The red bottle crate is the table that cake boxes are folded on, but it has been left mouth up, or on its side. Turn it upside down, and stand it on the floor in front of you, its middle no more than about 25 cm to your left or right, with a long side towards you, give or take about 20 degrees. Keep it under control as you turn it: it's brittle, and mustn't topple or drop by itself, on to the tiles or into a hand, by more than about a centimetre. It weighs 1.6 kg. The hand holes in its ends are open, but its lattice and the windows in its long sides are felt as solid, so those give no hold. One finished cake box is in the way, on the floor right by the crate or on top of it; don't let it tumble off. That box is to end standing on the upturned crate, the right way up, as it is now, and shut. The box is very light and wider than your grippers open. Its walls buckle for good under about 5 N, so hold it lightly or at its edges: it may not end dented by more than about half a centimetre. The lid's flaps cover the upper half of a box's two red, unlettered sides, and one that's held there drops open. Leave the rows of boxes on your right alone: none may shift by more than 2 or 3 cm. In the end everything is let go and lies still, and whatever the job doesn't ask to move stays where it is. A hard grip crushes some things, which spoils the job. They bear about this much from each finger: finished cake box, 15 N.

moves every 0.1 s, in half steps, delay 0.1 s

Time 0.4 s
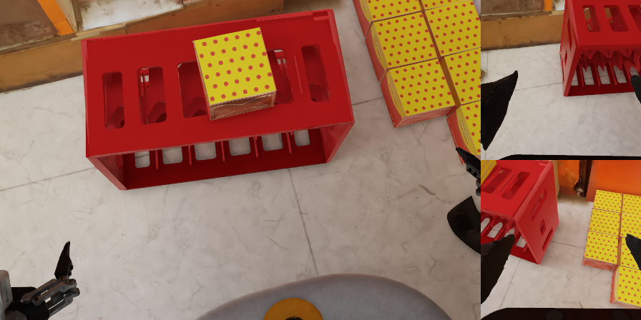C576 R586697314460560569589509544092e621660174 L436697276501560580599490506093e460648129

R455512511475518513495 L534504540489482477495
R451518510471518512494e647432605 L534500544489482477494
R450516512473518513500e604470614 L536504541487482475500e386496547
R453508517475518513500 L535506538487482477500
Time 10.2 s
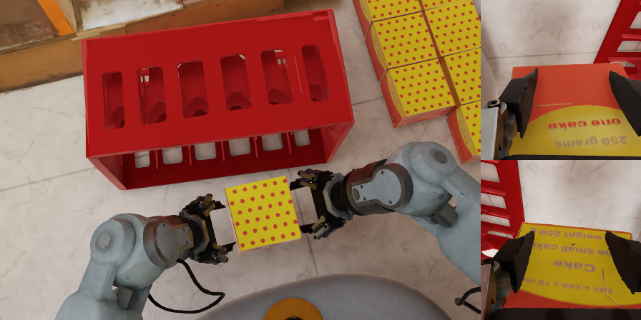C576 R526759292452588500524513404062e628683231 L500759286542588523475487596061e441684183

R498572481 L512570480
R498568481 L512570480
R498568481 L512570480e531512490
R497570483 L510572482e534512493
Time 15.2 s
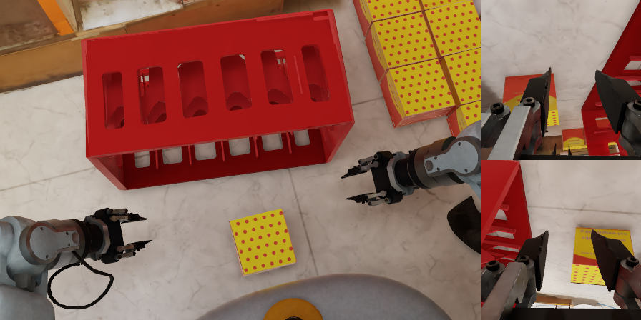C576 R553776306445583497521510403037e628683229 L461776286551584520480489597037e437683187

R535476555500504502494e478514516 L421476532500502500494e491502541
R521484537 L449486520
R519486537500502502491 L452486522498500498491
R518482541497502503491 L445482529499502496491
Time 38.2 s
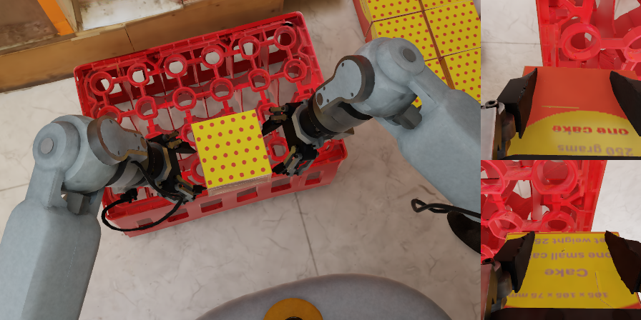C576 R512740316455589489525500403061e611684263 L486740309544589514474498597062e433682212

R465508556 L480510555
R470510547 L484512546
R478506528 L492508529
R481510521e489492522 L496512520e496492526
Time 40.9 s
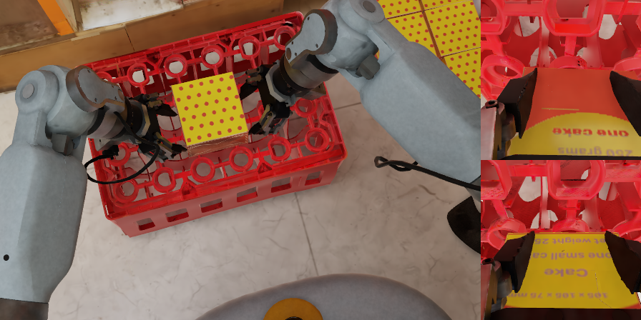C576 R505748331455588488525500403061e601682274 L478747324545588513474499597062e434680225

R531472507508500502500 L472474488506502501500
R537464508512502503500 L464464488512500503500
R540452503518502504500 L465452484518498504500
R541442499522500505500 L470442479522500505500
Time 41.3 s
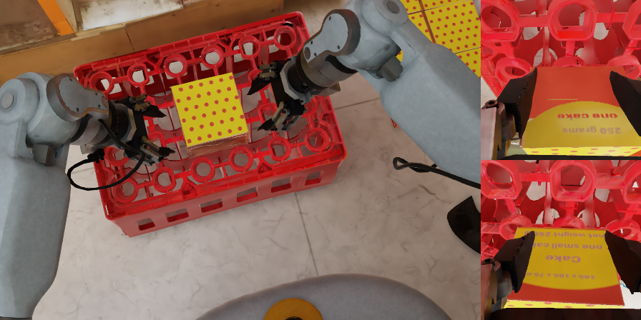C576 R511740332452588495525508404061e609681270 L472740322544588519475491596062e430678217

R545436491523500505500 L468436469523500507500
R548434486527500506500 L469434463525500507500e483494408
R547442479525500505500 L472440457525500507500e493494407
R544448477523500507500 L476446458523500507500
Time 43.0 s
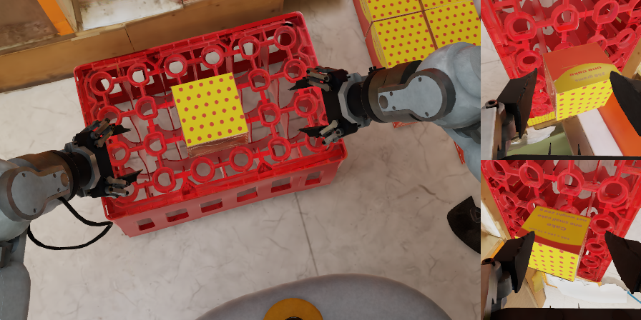C576 R525722327447583517524534409061e629679253 L464722311538583541477466591062e426676192

hold
hold
hold
hold
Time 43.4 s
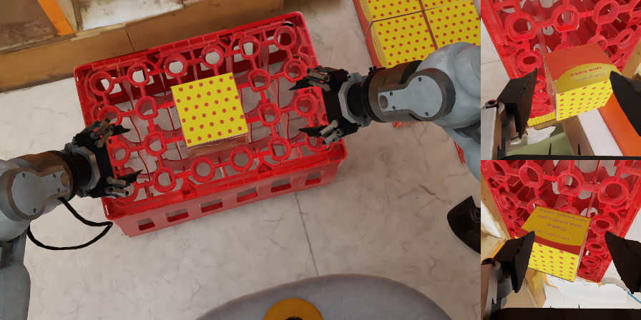C576 R525722327447583517524534409061e629679253 L464722310538583541477466591062e426676191

hold
hold
hold
hold
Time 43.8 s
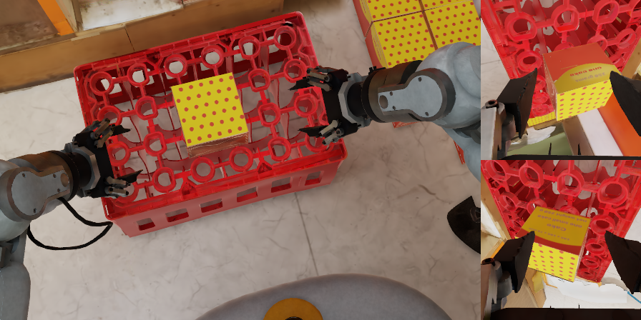C576 R525722327447583517524534409061e629679253 L464722310538583541477466591062e426676191

done
